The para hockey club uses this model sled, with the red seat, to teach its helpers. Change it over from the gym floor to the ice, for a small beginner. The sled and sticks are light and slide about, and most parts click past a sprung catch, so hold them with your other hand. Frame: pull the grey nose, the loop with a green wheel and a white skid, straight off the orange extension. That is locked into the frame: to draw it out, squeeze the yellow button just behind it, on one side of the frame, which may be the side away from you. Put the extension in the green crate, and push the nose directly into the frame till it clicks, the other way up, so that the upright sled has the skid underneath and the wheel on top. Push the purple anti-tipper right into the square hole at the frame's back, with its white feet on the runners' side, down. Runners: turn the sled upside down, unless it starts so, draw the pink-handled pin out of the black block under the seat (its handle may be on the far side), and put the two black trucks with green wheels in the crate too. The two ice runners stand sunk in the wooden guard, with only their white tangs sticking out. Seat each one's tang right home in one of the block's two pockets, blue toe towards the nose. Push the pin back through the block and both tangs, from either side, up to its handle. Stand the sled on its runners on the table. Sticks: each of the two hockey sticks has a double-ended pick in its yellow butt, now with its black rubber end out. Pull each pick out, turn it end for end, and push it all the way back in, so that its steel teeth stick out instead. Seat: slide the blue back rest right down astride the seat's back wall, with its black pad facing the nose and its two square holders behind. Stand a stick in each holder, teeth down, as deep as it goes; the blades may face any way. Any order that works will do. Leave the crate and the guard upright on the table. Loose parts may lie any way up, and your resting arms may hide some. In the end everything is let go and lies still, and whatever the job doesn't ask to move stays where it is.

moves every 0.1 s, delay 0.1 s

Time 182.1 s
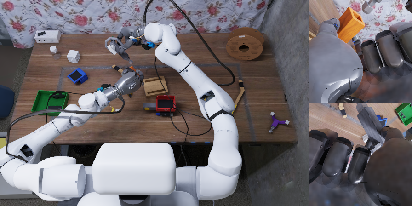C560 R460733448460588476510478403019e556715366 L472758435493534594585453523025e372729320

R518507495512496493490 L480518480492492494490
R518507496510496493490 L481521483492493495490
R516507496510496493490 L481521485492493495490
R517507495512496492490 L478522485491492493490
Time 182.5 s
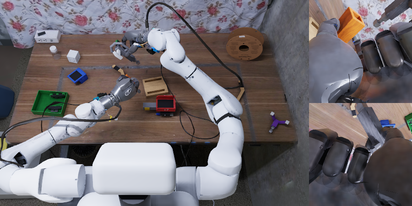C560 R466735447470595488514492401019e563717363 L464764428486544589577449538025e368727313

R515507495510497493490 L480520487492493494490
R513508495510497493490 L478520488492493495490
R513508495512496492490 L474519488492492494490
R512508495510496493490 L476517489493492495490
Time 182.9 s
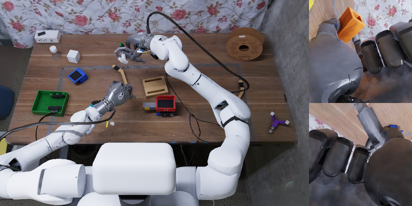C560 R472738445480598502519506402019e570719360 L455772423482556581567447552025e366724308

R512508495510496493490 L476516489492493495490
R512508495512496493490 L472516489491492494490
R510509495510496493490 L473513491493493496490e495493485
R509510495510496493490e515499492 L473512491493494495490e496492484
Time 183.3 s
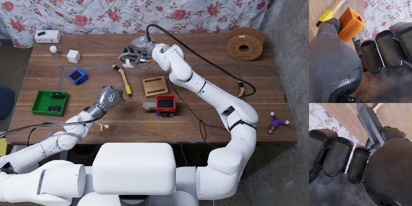C560 R476741443489598515525518405019e577720356 L444778419478567571557449565025e363719303

R509509495511496493490 L469513491492492494490
R508509494510497493490 L467512493493492496490
R506510494510497493490 L468512494493493495490
R506510494511496493490 L466511495492493495490e495485490
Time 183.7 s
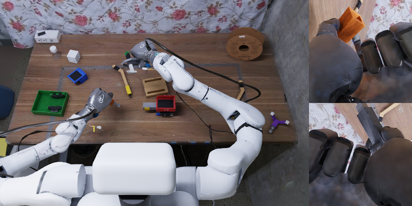C560 R479744441497595530532530410019e582721353 L433783416479577560544453576025e361714299

R506511494510496493490 L465511496493493496490e497488489
R505511495510496493490 L465509498493493495490
R503510495510496493490 L463510498493493495490
R503511494510496492490 L462508500493493496490e498489492
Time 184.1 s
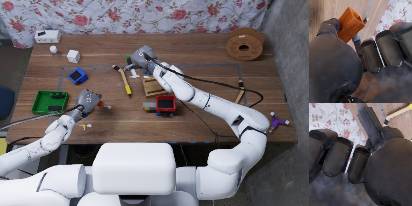C560 R481747439504590544540539417019e585722349 L419787415480585549531458586025e360708296

R502508496506498495490 L477506500496496499490e501505486
R501508496506498496490 L475505501496495498490
R501508496509497494490 L469506502494493495490
R501512494510496493490 L461506504493492495490e502511484
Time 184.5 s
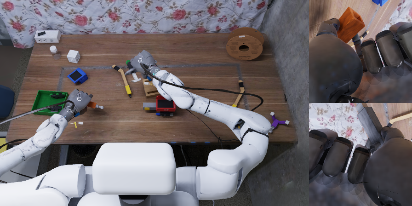C560 R481750438509583554546545423019e587723347 L408790414481590539522465591025e360708293

R500509496506497496490 L474503503496496497490e504518482
R500509496506498496490 L473501505496495497490
R500508497509497494490 L467500508495493496490
R498513494509496493490 L460500509495492496490e504513495
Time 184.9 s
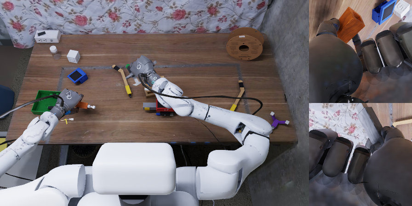C560 R481753436512576564553550431019e588725345 L397792415484594530513472595025e360711289

R499509496506498495490 L474500506497495497490e505519492
R499509496506498495490 L474498509497495496490
R498509496509497494490 L468497511495495496490
R496513494510496493490 L459497513495494497490e502508509
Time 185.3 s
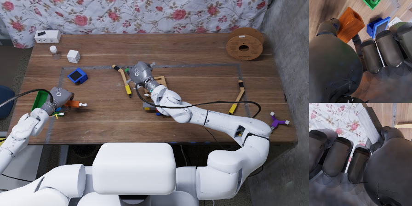C560 R480756435515567573559553439019e588727343 L386793417488597521505479598025e361715289

R498511496506498496490 L474497509497496498490e504514503
R497510497506498496490 L475495511498495497490
R495509497509497494490 L470494513496495496490
R493514494509496493490 L461495514495494496490
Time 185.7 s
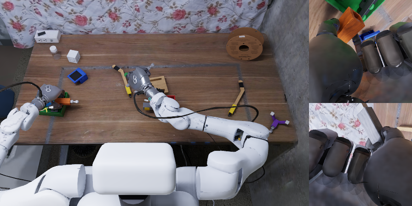C560 R479760433517557581565555448019e587730341 L375793420492599515498485599025e362717293

R495510496505497496490 L474496510497496498490e503509512
R496508497505498497490 L474497510497496499490e505512513
R496506498508498496490 L472495512496495495490
R494511495507497495490 L463493516496494496490
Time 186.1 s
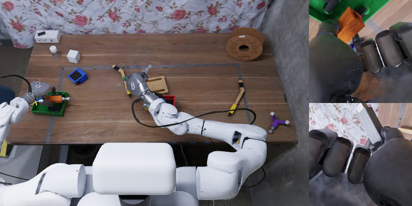C560 R477764432517547586571555456019e586732340 L364792423496600507491492599025e363718299

R496508496504498496490 L475495512497496498490
R499503499 L476501511497496498490
L471506511496496496490e508509532
L469507512496495496490e510508535
